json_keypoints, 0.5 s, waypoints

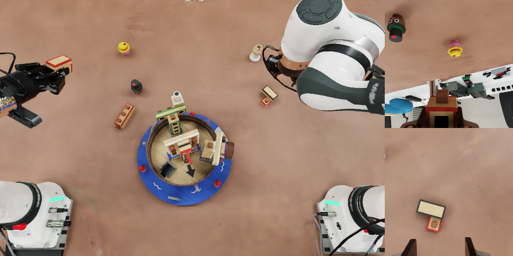R 389 -294 209, 17 -23 -96, -55 -83 10, 55. L 379 402 273, 77 -34 -54, 45 89 9, 32. Camera 0 1 849, 32 1 -95, 1 -100 0
{"right": {"points": [368.5, -267.0, 323.5, 410.0, -263.1, 204.9, 368.8, -325.6, 212.2]}, "left": {"points": [286.6, 441.7, 338.0, 390.9, 424.4, 275.7, 367.8, 378.6, 271.1]}}

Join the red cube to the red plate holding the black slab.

{"right": {"points": [404.0, -294.5, 180.5, 432.8, -270.4, 60.3, 375.1, -319.5, 60.6]}, "left": {"points": [286.6, 441.6, 338.1, 384.0, 410.5, 274.4, 374.8, 392.3, 272.5]}}
